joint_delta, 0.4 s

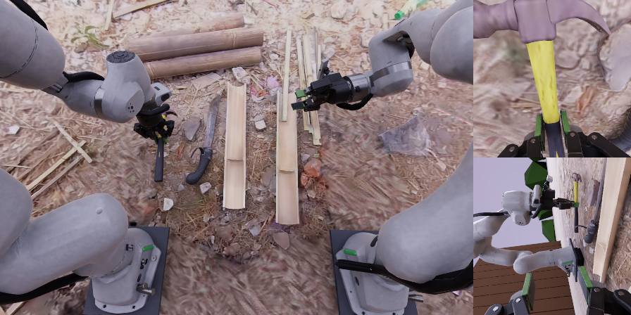R joints -5 42 -3 -114 70 80 -66, 463 -150 183, -26 97 0, 0 0 -100, 60. L joints 29 18 -29 -149 17 154 -20, 381 314 53, -18 -2 -98, 9 -100 1, 25. Camera -22 19 858, 39 2 -92, 2 -100 -2

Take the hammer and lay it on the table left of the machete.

R501500499500500501499499 L472536538511542526470475
